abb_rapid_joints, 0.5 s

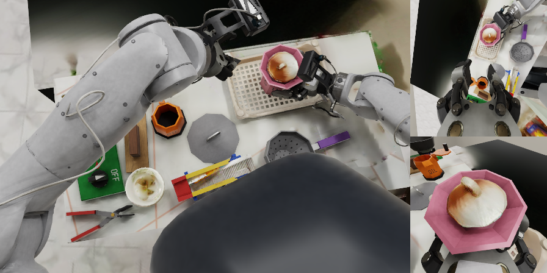R joints -86 -31 64 -77 -53 -31 -22, 435 -327 65, 72 62 -30, 65 -76 0, 118. L joints -8 -80 -9 -82 10 -15 -58, 438 -159 344, 17 -59 -79, -98 -7 -16, 34. Camera 181 19 1011, 19 -9 -98, -44 -90 0
T_ROB_R: MoveAbsJ [-85.5,-31.2,64.2,-77.0,-53.2,-31.1,-21.6], vmax, fine, tool0;
T_ROB_R: g_MoveTo 117.7;
T_ROB_L: MoveAbsJ [-8.1,-79.8,-9.2,-82.5,9.7,-15.4,-58.3], vmax, fine, tool0;
T_ROB_L: g_MoveTo 33.7;

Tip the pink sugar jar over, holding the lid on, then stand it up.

T_ROB_R: MoveAbsJ [-94.3,-23.3,67.4,-82.0,-49.2,-29.7,-25.3], vmax, fine, tool0;
T_ROB_R: g_MoveTo 118.8;
T_ROB_L: g_MoveTo 34.4;
